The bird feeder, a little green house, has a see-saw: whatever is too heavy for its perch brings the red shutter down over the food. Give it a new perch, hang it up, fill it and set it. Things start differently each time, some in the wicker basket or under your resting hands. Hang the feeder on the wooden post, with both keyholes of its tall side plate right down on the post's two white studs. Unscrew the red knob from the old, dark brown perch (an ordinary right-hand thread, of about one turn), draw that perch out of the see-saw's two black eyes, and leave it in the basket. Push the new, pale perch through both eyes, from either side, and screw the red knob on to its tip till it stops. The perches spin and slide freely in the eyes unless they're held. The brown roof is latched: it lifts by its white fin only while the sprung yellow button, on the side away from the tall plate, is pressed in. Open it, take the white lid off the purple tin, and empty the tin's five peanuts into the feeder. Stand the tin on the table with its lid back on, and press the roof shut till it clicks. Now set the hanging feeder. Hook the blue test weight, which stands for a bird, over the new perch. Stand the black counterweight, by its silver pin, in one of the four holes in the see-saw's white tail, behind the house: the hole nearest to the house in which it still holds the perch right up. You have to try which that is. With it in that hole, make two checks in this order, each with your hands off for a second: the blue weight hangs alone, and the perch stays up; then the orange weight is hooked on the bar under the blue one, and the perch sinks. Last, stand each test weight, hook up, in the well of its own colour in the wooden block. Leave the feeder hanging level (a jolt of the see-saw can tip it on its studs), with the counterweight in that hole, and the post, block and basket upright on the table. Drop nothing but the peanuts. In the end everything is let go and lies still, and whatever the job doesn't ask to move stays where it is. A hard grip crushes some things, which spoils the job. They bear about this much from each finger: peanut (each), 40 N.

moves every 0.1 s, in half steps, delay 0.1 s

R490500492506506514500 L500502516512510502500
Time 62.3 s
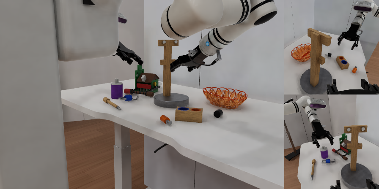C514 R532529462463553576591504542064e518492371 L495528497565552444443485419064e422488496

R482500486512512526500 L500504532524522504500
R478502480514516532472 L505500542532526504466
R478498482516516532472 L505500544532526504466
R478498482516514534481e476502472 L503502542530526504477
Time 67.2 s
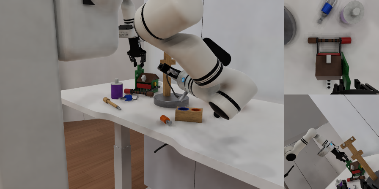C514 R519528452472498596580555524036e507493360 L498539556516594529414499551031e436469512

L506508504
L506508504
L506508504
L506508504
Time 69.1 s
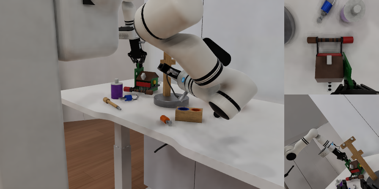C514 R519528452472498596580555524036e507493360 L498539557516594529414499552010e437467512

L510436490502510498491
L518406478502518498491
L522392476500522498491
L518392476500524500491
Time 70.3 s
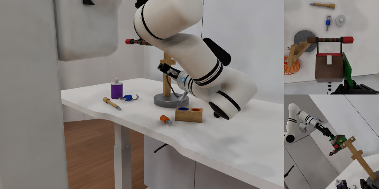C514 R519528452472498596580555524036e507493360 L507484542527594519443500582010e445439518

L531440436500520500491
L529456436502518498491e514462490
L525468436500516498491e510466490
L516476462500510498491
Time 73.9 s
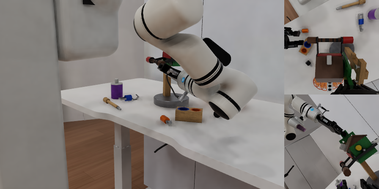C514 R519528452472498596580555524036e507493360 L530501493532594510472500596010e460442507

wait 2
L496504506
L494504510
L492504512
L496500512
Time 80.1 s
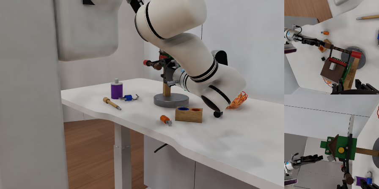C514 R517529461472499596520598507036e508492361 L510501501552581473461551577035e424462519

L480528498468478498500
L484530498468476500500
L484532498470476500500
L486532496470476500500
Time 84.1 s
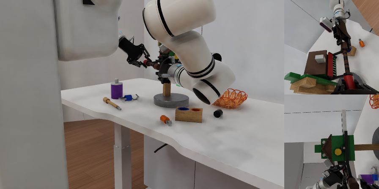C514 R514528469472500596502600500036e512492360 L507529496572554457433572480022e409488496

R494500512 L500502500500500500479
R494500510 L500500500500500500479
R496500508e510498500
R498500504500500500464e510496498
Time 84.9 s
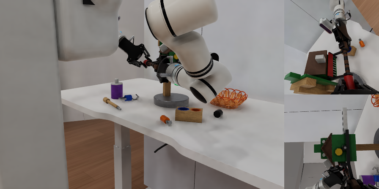C514 R513528471472500596502600500019e513492361 L507529496572554457433572479022e409488496

R500500500500500500482
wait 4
R500500498513500454490
R500500498527500410490
R500500498531500398490
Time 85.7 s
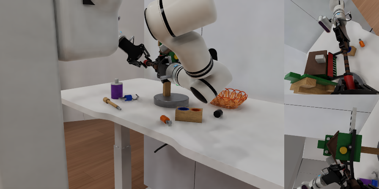C514 R513528471472500596535593510019e511492362 L507529496572554456433572479022e409488496

R500500498531500398490
R500500498531502398490
R500500498531502398490
R500500498529500400490
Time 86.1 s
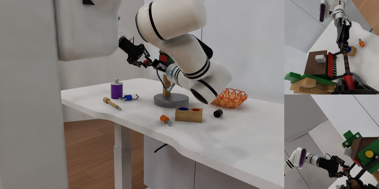C514 R513528471472500596589536526019e508493363 L507529496572554456433572479022e409488496

R500500498529500398490
R500500498531500398490
R500502498531500398490
R500500498531500398490
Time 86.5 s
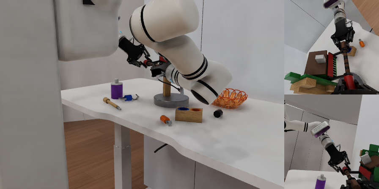C514 R513528470472500596587457525019e506494364 L507529496572554456433572479022e409488496

R500500498529500398490e500500500
R500500498529500398490e502500498
R500502498531500398490
R500502498531500398490
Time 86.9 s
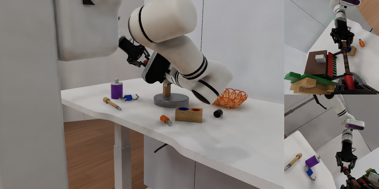C514 R513527470472499596529405508019e505494365 L507529496572554456433572479022e409488496

R500500498529500398490
R500500498529500398490
R500500498531500398490
R500502498531500398490
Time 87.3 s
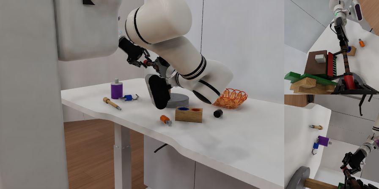C514 R514528470472500596453413486019e504495366 L507529496572554457433572479022e409488496

R500500498531500398490e502498496
R500500498531500398490e502498492
R500500498529500398490
R500500498529500398490
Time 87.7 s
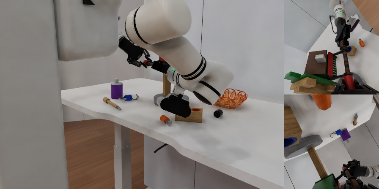C514 R514528469472499596409467473019e503495367 L507529496572554457433572479022e409488496

R500502498531500398490
R500502498531500398490
R500500500529500398490
R500500500529502398490e500498494
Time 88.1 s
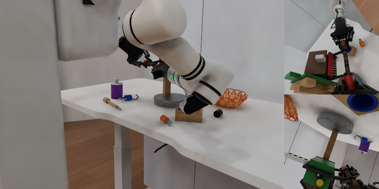C514 R514528469471500596421556476019e502495368 L507529496572554457433572479022e409488496

R500502498531502398490e502498492
R502502496531500398490
R502500498529500398490
R500500500529500398490
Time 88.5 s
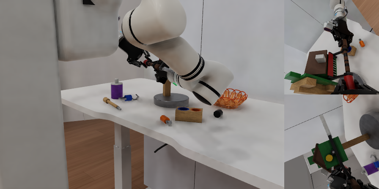C514 R514528469472500596486599496019e501495367 L507529496572554457433572479022e409488496

R500502498529500398490
R500502498531500400490
R502502498531500398490e506498496
R502500500529500398490e506498492
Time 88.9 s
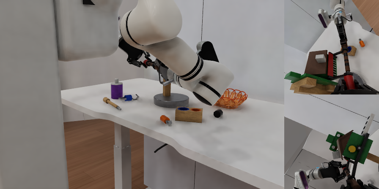C514 R514528468472499596559578518019e501496368 L507529496572554457433572479022e409488496

R502500498529500398490
R502502498517502444490
R500502500504502488490
hold
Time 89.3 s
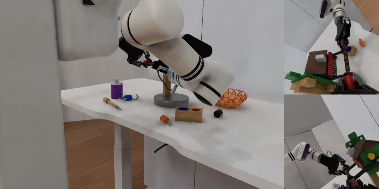C514 R514528468472500596587542525019e501495368 L507529496572554457433572479022e409488496

hold
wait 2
R502500496
R504500490
R504500490
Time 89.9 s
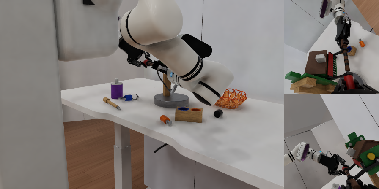C514 R514528468472500596587542525019e501495368 L507529496572554457433572479022e409488496

R502500494e512496488
Re512496490
hold
hold
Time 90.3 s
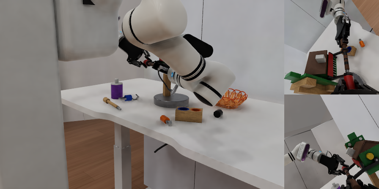C514 R514528467472500596587542525019e502495366 L507529496572554457433572479022e409488496

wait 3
R496500508 L496500516
R494500518 L492500530
R496500516500498500514 L490498538
R498498508500498500515 L490498534
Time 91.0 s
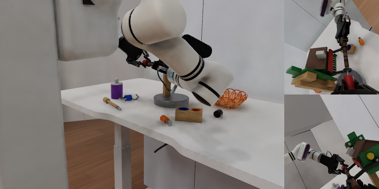C514 R514528469472500596587542525020e502495366 L505529501572554457433572479022e409486498

R500498502500500500512e514496486 L486502524514510494490
Re516494482 L484506512526518490490
R500504498486494496500 L482510506528520488490
R500504500472486490500 L480512504528520488490
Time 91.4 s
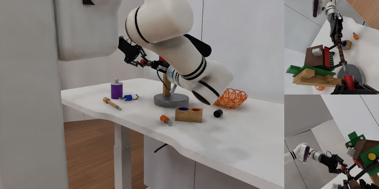C514 R514528469470503595586544525032e506494363 L503530504571556457437578498022e409485500

R500504498466484486500 L482514498526518490490
R496506496466482486500 L486514494528520490490
R494504498468482486500 L490514486528520488490
R494502500468480486500 L494514478528520488490
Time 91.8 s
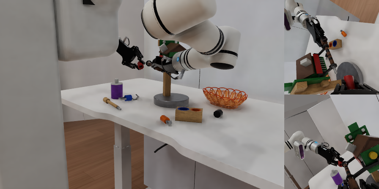C514 R514529469461529587587543524032e515489358 L500532503570558459446581523022e406486498

R492502498466480488500e596456499 L498518470528518488490
R492502498468480486500 L500518466528518488490
R490502498468478486500 L500518464526520488490
R490502496468478488500 L500518466526520488490
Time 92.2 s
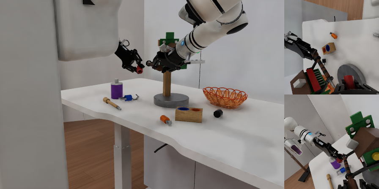C514 R515529469455552572587543523032e532481360 L500536497569560460459578547022e404489493

R490500496468478488500 L502518466528518488490
R490502494466480488500 L502516464528518488490
R490502494466478488500 L500516464528520488490
R490504492466478490500 L500516466528520488490
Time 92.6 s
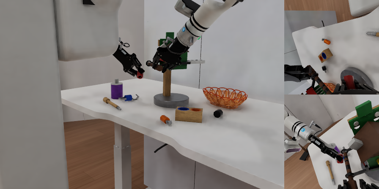C514 R514529469452571551588542524032e546471374 L500539490569562463474569567022e401491487

R490504492466480490500 L502518466528518488490
R490502492466480490500 L502518466526518486490
R490502492464478490500 L506520464526518488490
R490500492464478492500 L510522462526518488490
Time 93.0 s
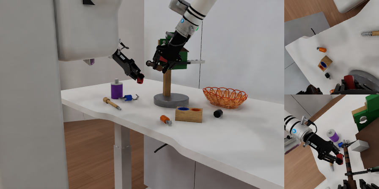C514 R515530468453584526588541524032e552462391 L500543483570563466491555583022e399493482

R490500492480486496500 L517524458526518488490e490502482
R492500494494494500500 L520530460526518488490e490500486
R496504492 L520530462528518488490
R494502494 L522534462526516490490
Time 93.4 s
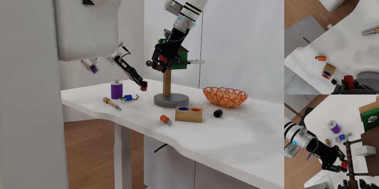C514 R514530468454587516587542525032e551457402 L504549474571563468508538592022e398494478

R494500494 L525532456524518488490
R494502494 L525532458526518488490e500500496
L522530460524514490490e498498506
L516524474522514490490
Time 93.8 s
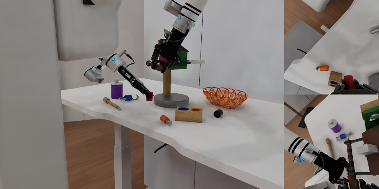C514 R513530467453587515587543526032e551457402 L509555464572563470522520595022e399495474

L514520480518512492490
L510510488508506496490
L510506486506504496490e502498516
L510510488508506496490e502496520
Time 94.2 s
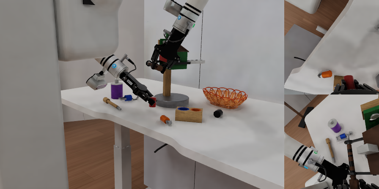C514 R513530467453587515587543526032e551457402 L511558461573562471528511595022e400495475

L508510490510506496490
L506508494508504496490
L506506490506504498490e502498514
L504506492504504498490e504496518
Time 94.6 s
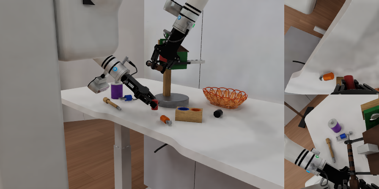C514 R513530467453587515587543526032e551457402 L512560458573562472532506595022e400495477

L506506496508504498490
L504508496506502498490
L504504492e504498514
L500502496e502496516
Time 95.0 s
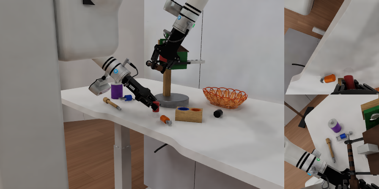C514 R513530467453587515587543526032e551457402 L513561457573562472534502594022e401494478

hold
hold
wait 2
L502504502502502498490
L502508502
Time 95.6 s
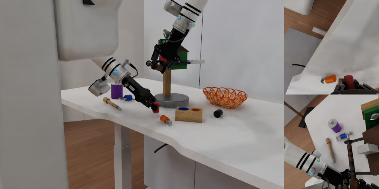C514 R513530467453587515587543526032e551457402 L513561457574561472534501594022e401494480

L498512504
L500512502
L500512502502500498490e504494522
L500508502e504492524
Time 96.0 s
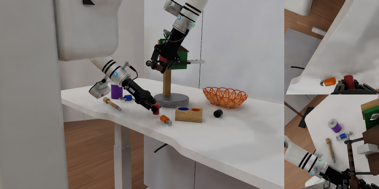C514 R513530467453587515587543526032e551457402 L513563457574561472535500594022e402493482

L498508506
L500510504
L500512500
L500510500
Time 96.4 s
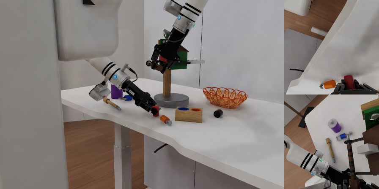C514 R513530467453587515587543526032e551457402 L513565458574561473535499594022e402493484

L500504500
hold
L498504500
L498504500
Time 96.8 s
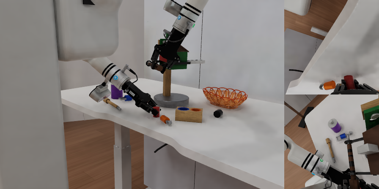C514 R513530467453587515587543526032e551457402 L514565458575561473535499594022e403493485

L498504500
L498504500
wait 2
R502500498 L498504500500502500514
R502500496504500502500 L498504500500502500512
R502500496502500502468 L496504502500500502510
R502502498500502500468 L502496500
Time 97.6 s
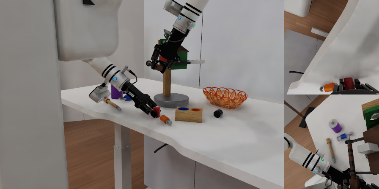C514 R513530467452587516586543527026e551457401 L513566458574561473535499594031e403492486

R500500500500502500480 L504496496
R500500500500500500482 L502498498
R502500500500500500482
R500500500500500500482
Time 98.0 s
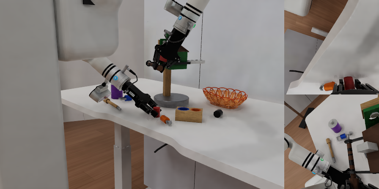C514 R514530466452587516587543526019e552457400 L513566458574561472535500594032e402492485

L482476508
L464454514
L460460518
L462482522494486508500
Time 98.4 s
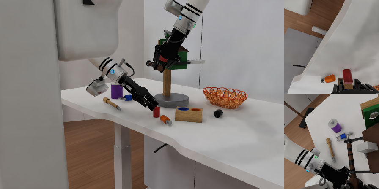C514 R514530467452586516587543526019e552457400 L509558459575560472535499594032e397491483

L468488526486472512500
R510500472 L470492524482468514500
R517502442 L472494524482468514500
R523504426 L472496526482468514500
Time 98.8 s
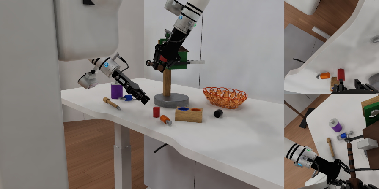C514 R515530461453587516587542527019e553458395 L503556465574565481514513598032e390491475

R521502428 L472496524482468514500
R521502428 L472494524482468514500e490500466
R523502426 L472494524482468514500e492498476
R521502428 L470496528484470514500
